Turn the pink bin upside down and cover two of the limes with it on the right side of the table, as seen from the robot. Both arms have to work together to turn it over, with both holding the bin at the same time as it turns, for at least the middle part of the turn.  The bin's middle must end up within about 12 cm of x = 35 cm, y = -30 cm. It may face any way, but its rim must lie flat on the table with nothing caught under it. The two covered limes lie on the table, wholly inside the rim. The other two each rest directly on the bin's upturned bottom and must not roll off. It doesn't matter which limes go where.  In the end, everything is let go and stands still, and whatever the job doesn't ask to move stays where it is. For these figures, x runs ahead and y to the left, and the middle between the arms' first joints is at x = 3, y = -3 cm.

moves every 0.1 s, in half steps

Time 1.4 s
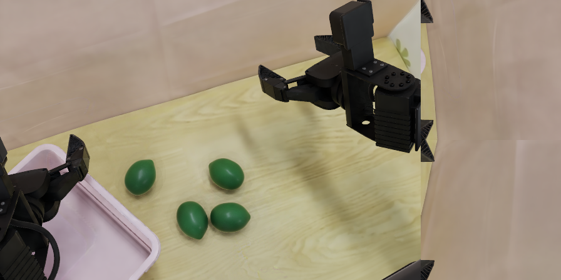C569 R530655351455556570585504552108e600649251 L433656311483556581597497522109e450649192

R495508478500498500500
R487516457500494498500
R476534415498488496500
R468544388496486494500e566482441
R465552368494484494500e576474439
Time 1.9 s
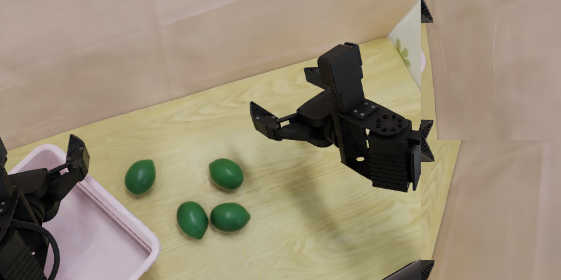C569 R525660335451557566582503558108e608647242 L433656311483556581597497522109e450649192

R465556366493482492500
R465556364493480492500
R463552362494480494500
R463552364494482494500
R463552364494482494500
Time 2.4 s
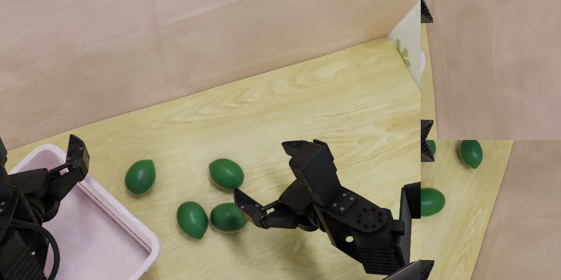C569 R516672304446562557573500569108e621640230 L433656311483556581597497522109e450649192

R468544382494484496500
R473536400494486496500
R481524433496490498500
R487516455498494498500e511492507
R495508478
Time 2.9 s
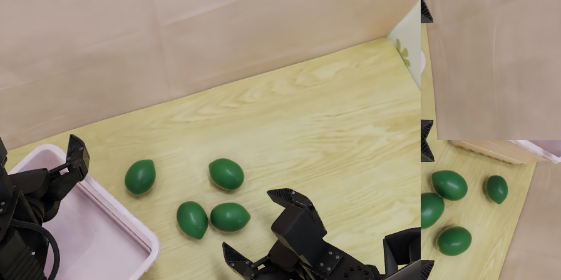C569 R512679286443565551567500575108e625637228 L433656311483556581597497522109e450649192

R495504490
hold
hold
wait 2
R485500509500490500491
R467500518500482498491
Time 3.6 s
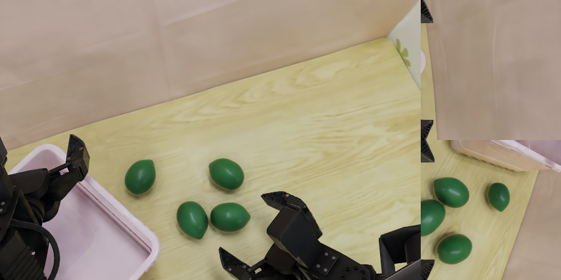C569 R509680285441566547563500578105e624638233 L433656311483556581597497522109e450649192

R441496546504468496492
R416492560506456496500
R407490576510452495500
R405494573508450495500
R409504570508450493500
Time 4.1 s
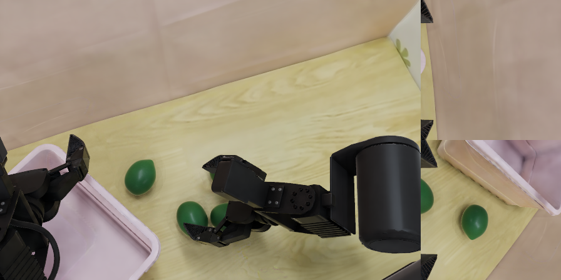C569 R488681297429568520526498597099e610641263 L433656311483556581597497522109e450649192

R409508572510450493500
R422512561508458495500
R438512554508466495500
R460512533504478496500
R471506522504486498500
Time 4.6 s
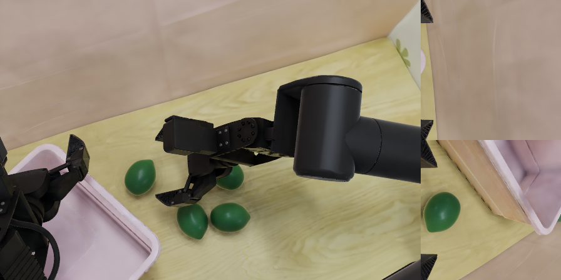C569 R473684308428570502496493600099e599633286 L433656311483556581597497522109e450649192

R486502507502494500500
R494500502
hold
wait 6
R492518499
R484538495
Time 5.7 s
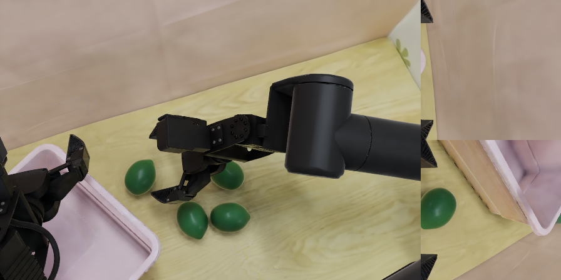C569 R470686309428569501494492599099e596633287 L433656311483556581597497522109e450649192

R475562490498498498500
R469574488
R469566490
R471552492
R480534495
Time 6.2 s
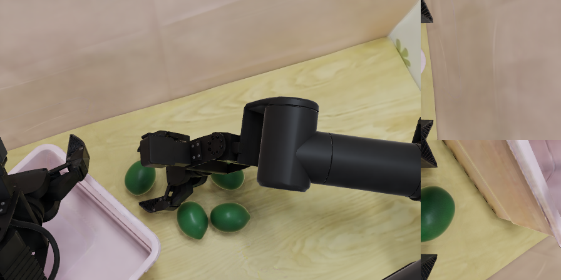C569 R463700308428570500493493599099e588636285 L433656311483556581597497522109e450649192

R488520497
R496508500500500498460
R498502500500500498460
R500500500500500500460
R500500500500500500464
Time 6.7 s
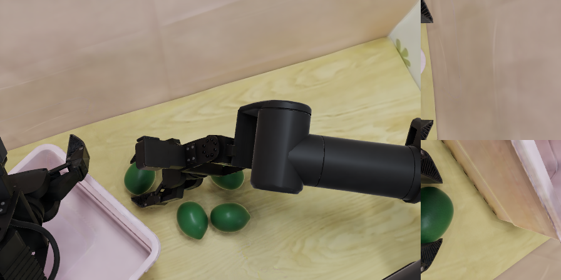C569 R461702307429570500493493599068e586637284 L433656311483556581597497522109e450649192

R502502500500500500473
R502502500500500500473
R502502500500500500473
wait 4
R500480500500506500490
R500460502500510500490
R500412502500520502490
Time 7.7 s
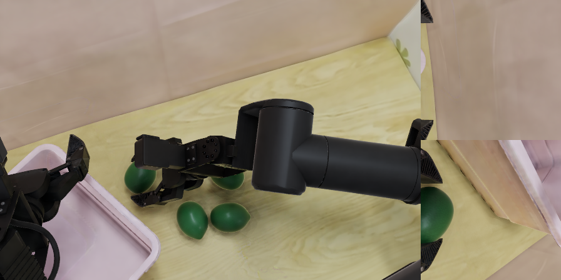C569 R463697308430571505499493600068e587638283 L433656311483556581597497522109e450649192

R504378506500530502490
R543394513500538504490
R586432528500544504490
R625478534498544502490
R631492535498544502490
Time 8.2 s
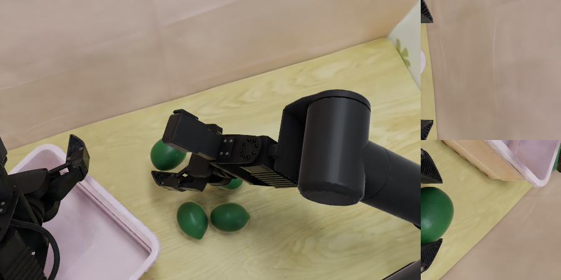C569 R481679315435570530534492594068e595644271 L433656311483556581597497522109e450649192

R639504537498544500490
R637502535498542500490e571508419
R641504537498542500490e569498423
R641504541500544500490
R639504539500544500490
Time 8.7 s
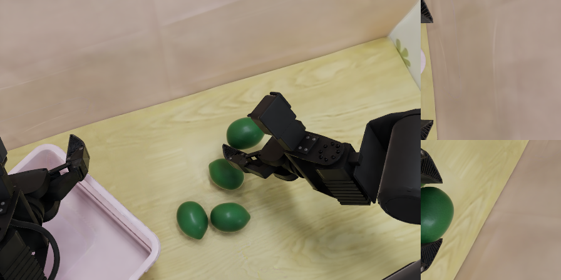C569 R512680324449570550564492577068e609646252 L433656311483556581597497522109e450649192

R637502535498542500490
R633514535498544502490
R627526536500548502490e521490426
R583564518498542500490e506496439
R540592505498534498490
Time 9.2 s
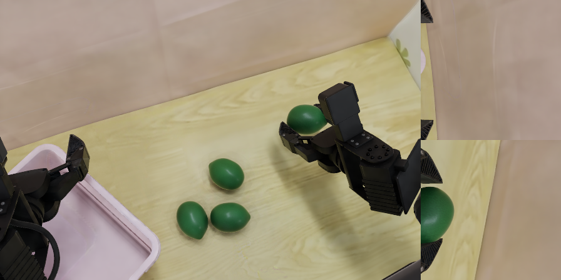C569 R543687334473569568589492544068e614644233 L433656311483556581597497522109e450649192

R509592491496522500490
R497574488496516502490
R498548494498510500490
R496532494498506500490
R498516500
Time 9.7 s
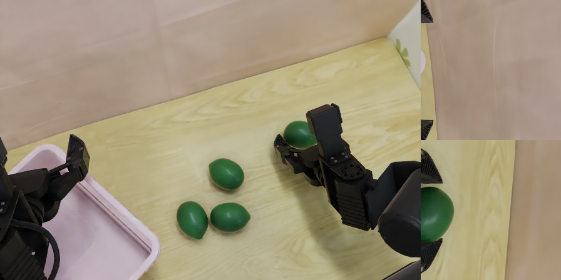C569 R544701333481570569594492534068e610646228 L433656311483556581597497522109e450649192

R498510500e509496509
R498502502500500500531e511496509
R500502502500500500531
R500500500500500500527
R498498500500500500513
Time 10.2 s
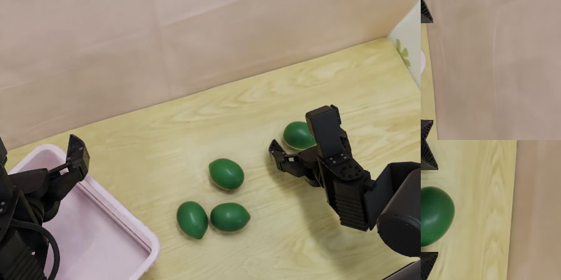C569 R544702333481570569594492533096e611646229 L433656311483556581597497522109e450649192

hold
hold
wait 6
R501478492
R505456482
R512414473
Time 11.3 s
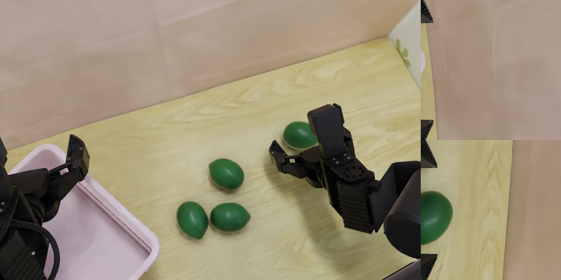C569 R544696330481570569594492534098e612645228 L433656311483556581597497522109e450649192

R516384463502502502500
R483396453504488502493e511492491
R450426439502474500493e523492512
R420466421502460496495
R400486413502452498500
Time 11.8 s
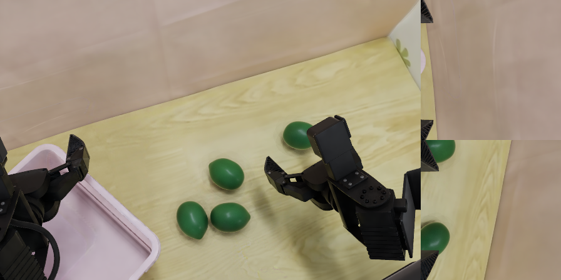C569 R533677315468570564585492552092e615644229 L433656311483556581597497522109e450649192

R393506403500448496500
R393508405502448496500
R393514405500448498500e505498574
R395518407500450498500
R413518424502458498500
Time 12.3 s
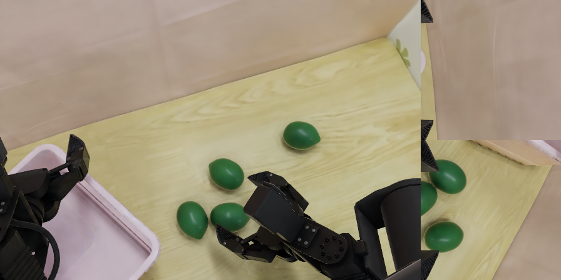C569 R507680291445570545555490583092e616643243 L433656311483556581597497522109e450649192

R428518437502466498500
R453514459502478498500
R470508474500486498500
R485504489500492500500e496498524
R494502498e501496518
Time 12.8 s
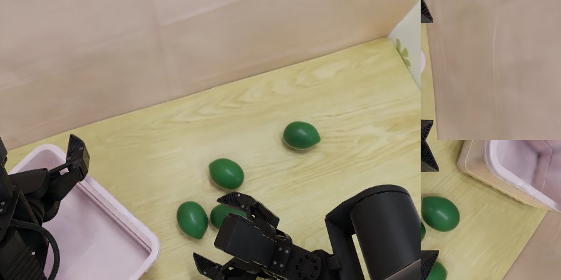C569 R497683283439571536541490590092e612644251 L433656311483556581597497522109e450649192

R502502504
hold
hold
R494522506
R485542513500502498500
R477566518
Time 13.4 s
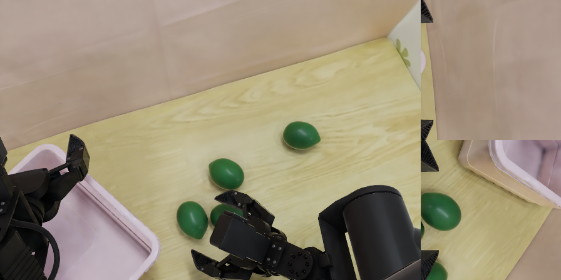C569 R495688285440571537542489590092e612644253 L433656311483556581597497522109e450649192

R465576520
R469570518
R471554514
R479534511
R487520509
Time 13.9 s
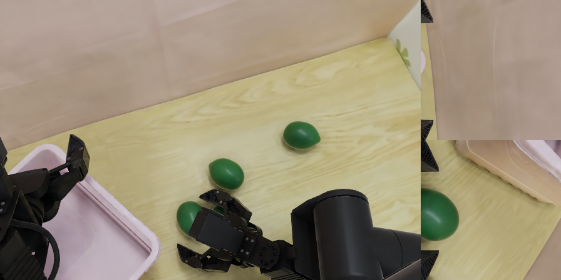C569 R489701288440571537542489590092e607646255 L433656311483556581597497522109e450649192

R492508505500500500460
R496502500500500500460
R498500500500500500460
R498500500500500500472
R498500500500500500478
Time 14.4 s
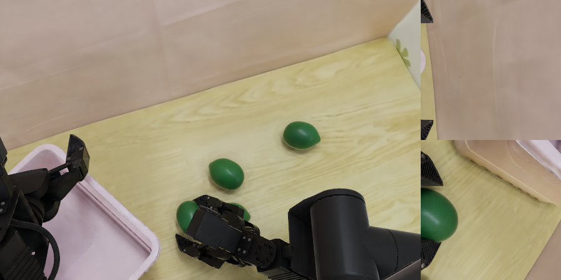C569 R488702289440571537542489590063e606646255 L433656311483556581597497522109e450649192

R500500500500500500478
R500500500500500500478
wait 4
R500480500500504500490
R500462500500508500490
R498418502500518502490
R502388502500524502490
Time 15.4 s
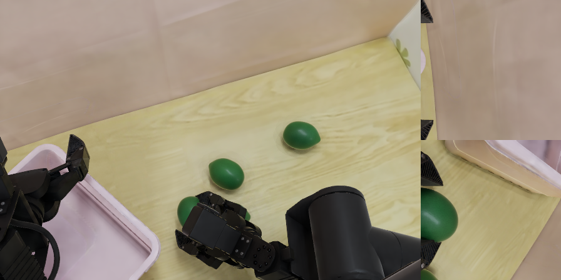C569 R489692289445572542549487586063e603648250 L433656311483556581597497522109e450649192

R537400516500534506490
R578434531500542504490
R615478536498546500490
R623494540498546502490e570476445
R631504541500544500490e581468456
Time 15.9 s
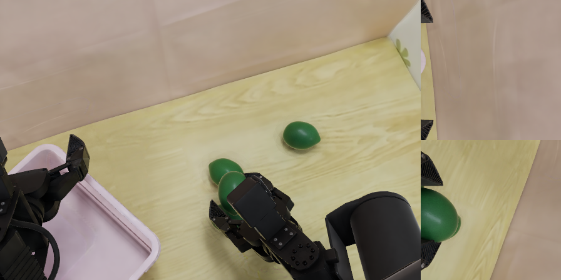C569 R508679297460570559575489565063e604649234 L433656311483556581597497522109e450649192

R633504545502542498490
R633504541502544500490
R635504543500544500490
R625522536500544498490
R615534536502546500490
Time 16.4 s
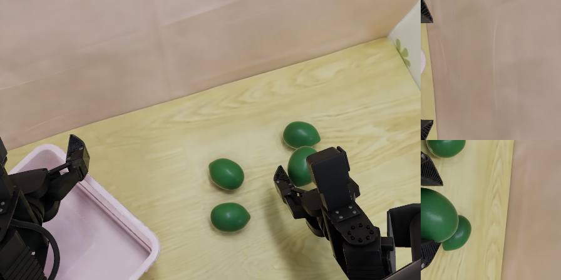C569 R542681310487568572595488528063e617641221 L433656311483556581597497522109e450649192

R571568515498536500490
R536590504498528498490
R510588493498518500490
R499572492498512500490
R500546496498508500490
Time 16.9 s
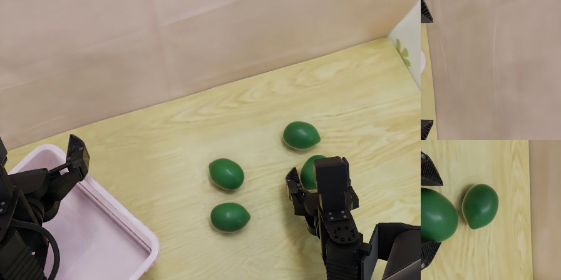C569 R550698312502568573599487509063e614641214 L433656311483556581597497522109e450649192

R498528498498506502490e499506514
R500514502e509502519
R500510502
R498504500500500500530
R498500500500500500530
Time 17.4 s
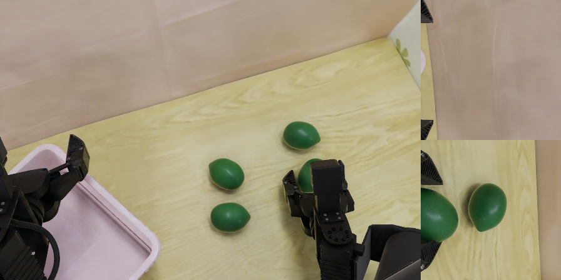C569 R550702311503569573599488507065e614641216 L433656311483556581597497522109e450649192

R500500500500500500526
R500500500500500500512
hold
hold
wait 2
R500476494
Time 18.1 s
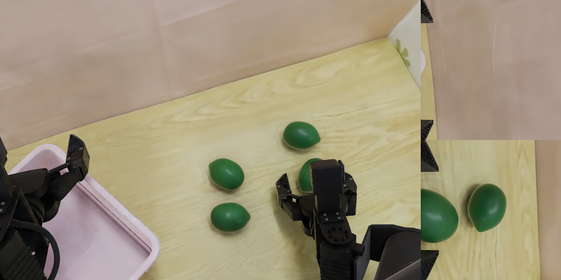C569 R550702312503569573599488507092e614641216 L433656311483556581597497522109e450649192

R499454486
R487432489503496512476
R478422494506494524476
R467436510508492536481
R459458521509490543492
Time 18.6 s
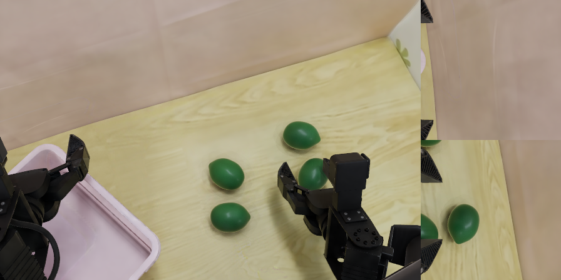C569 R542685312485564576599509512069e619637214 L433656311483556581597497522109e450649192

R469474522509490538500
R477480518506492532500e524482500
R485490511503494520500
R493496509503498510500
R498498502
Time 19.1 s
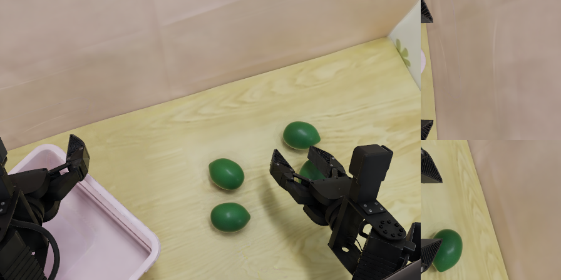C569 R537681315468555577594528518069e624634214 L433656311483556581597497522109e450649192

R500500500
hold
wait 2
L500500504500498502500e502500500
L499502512504492504500e506502498
L499502520508484505500e514504495
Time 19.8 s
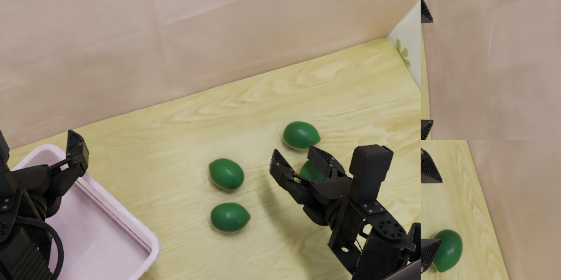C569 R537681315468555577594529518069e624634214 L433655313480555581597498525109e450649192

L505508522509476507500e519506491
L515512517511470507500e523508490
L525514508511468507500e529508486
L536518494510466503500e531508484
L543518479510464501500e531506484
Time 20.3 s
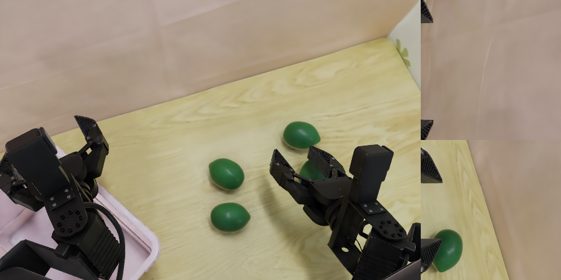C569 R537681315468555577594529518069e624634214 L434656315449542575583500556109e457651189

L548524463508464497500e531506482
L551524454506468496500e529504482
L549522453504474494500e525502484
L541520459504480494500e519502487
L526514474502488496500e511500491
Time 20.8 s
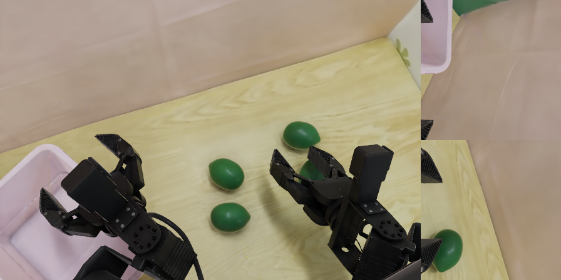C569 R537681315468555577594529518069e624634214 L442659305433541563567495574109e462652185

L513510489e506500498
L504502498
hold
hold
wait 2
L500522498500500500460
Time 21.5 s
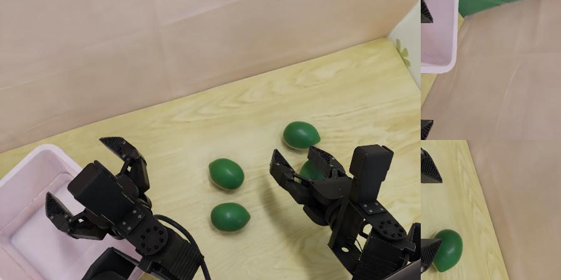C569 R537681315468555577594529518069e624634214 L444660304433541561565494575109e463652185

L502542498498500502460
L504558498498500502460
L504558498498500500461
L502546496498500500477
L502528498498500500487
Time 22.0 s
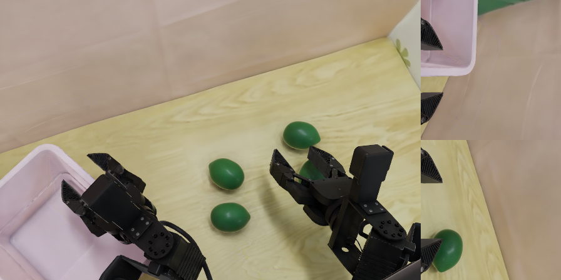C569 R537681315468555577594529518069e624634214 L444671303432541561565495576055e464652182

L502512500500500500460
L500504502500500500460
L500500502500502498460
L500500502500502498475
L500498500502500500488
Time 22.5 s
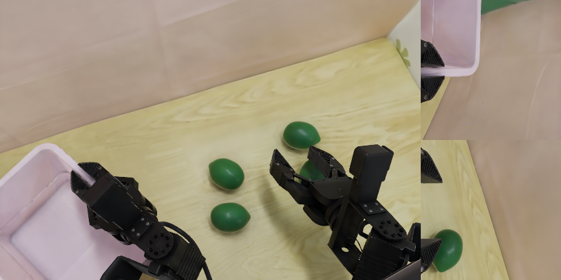C569 R537681315468555577594529518069e624634214 L444673303432541561565495576013e464652182

L500500500500500500488
L502502502500500500488
hold
hold
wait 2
L510500505500504500490
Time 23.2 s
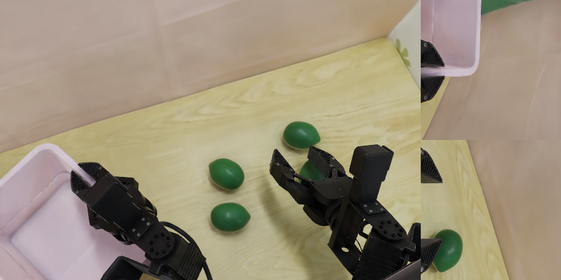C569 R537681315468555577594529518069e624634214 L444673303432541561565495576014e464652182

L521500511500508500490
L548498527500518500490
L567498538500524500490
L579498543500528500490
L583498544500528500490
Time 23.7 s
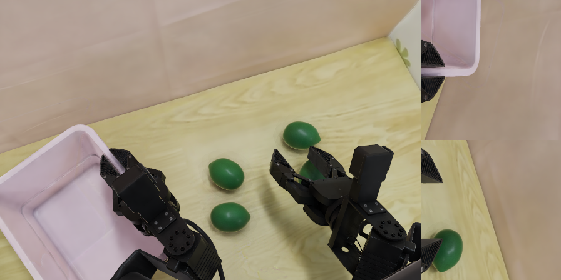C569 R537681315468555577594529518069e624634214 L459673311444541572577495563014e463652186

L583496546500530500490e478500538
L583496546500530500490e475500542
L569496539500524502490
L558496532500520500490
L538496524502514500490
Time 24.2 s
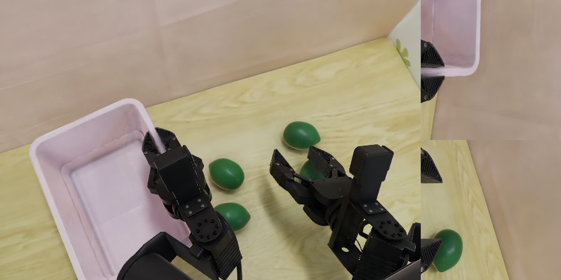C569 R537681315468555577594529518069e624634214 L476673320460542582589495545014e460652193

L523498514502508500490
L510498505e487498513
L504498504e487498509
L498498502500502500538
L498498500500500500538
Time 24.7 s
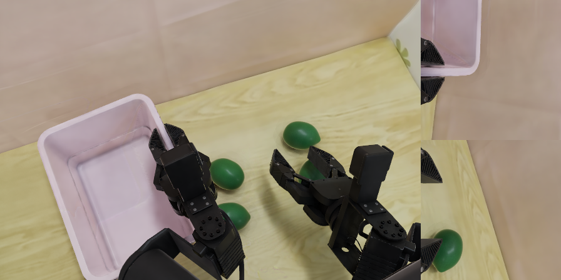C569 R537681315468555577594529518069e624634214 L479673322463542583590494543026e459652195

L496496500500500502532
L496496500500500502515
L496498500
hold
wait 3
L500478500
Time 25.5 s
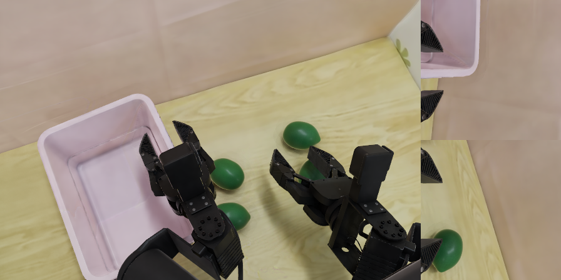C569 R537681315468555577594529518069e624634214 L478672321463542583590495543050e458652195

L500456502
L497434512514506495476
L493428520525514490476
L486438525531522490482e436480478
L482446527535524490493e438476474
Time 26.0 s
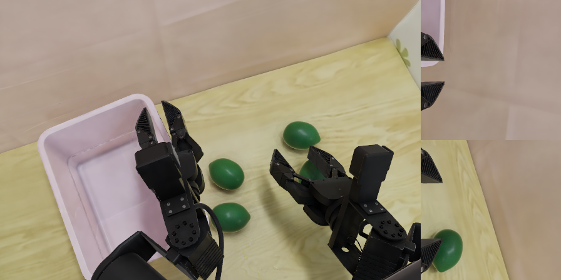C569 R537681315468555577594529518069e624634214 L478658325474530592593484532028e451650193

L480452527537524489500
L480456527535524490500
L480462525533522490500
L480458525535522488500
L483468521529520490500
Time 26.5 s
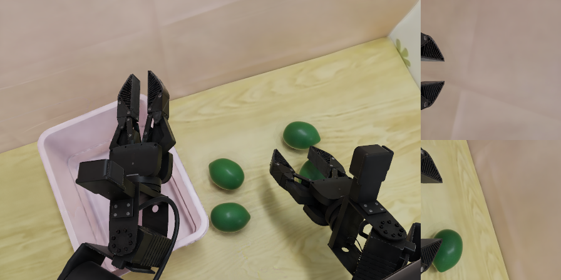C569 R537681315468555577594529518069e624634214 L474643333500495600594467499027e443646190

L481476519524514492500
L487482515516510495500
L491490511508506497500
L496494504
hold
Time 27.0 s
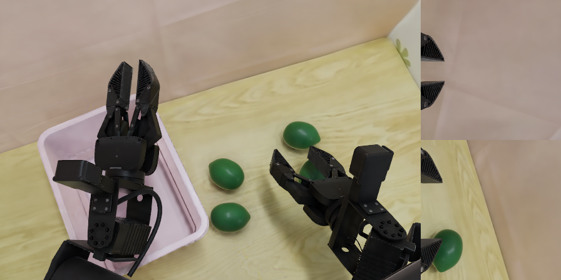C569 R537681315468555577594529518069e624634214 L472640335506485599593465489027e442646192

hold
hold
L500494500502500500500e502502500
L502478496508504503500e504502496
L501456490515506511500e507502489
L501440482519508519500e509504483
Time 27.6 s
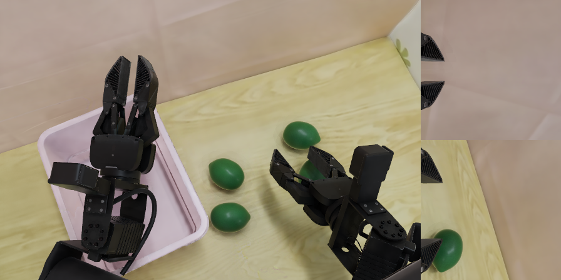C569 R537681315468555577594529518069e624634214 L473633334511478597594472483027e443646190

L502430476522510527500e512504477
L500428468524512534500e514504473
L499434458523512541500e514502467
L497450452519510549500e516500463
L492472448514508555500e517500459
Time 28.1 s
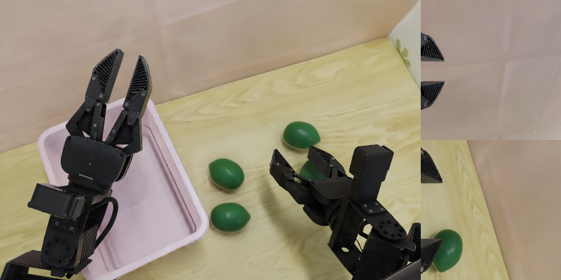C569 R537681315468555577594529518069e624634214 L475617324534468588594514469027e446646183

L484498447506506560500e519498457
L474524448498504564500e519496455
L460548447488502567500e519494455
L444570446481498567500e521492452
L426584441472494566500e521490452
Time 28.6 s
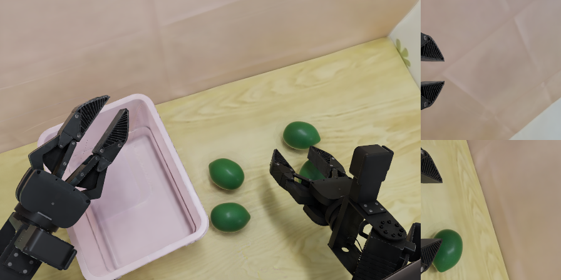C569 R537681315468555577594529518069e624634214 L467629310549502587568562461027e450645172

L411594434466492560500e519488453
L399592427462488555500e517486455
L392590419459486549500e517486457
L396574417461484543500e517486461
L404562418464484536500e516488467
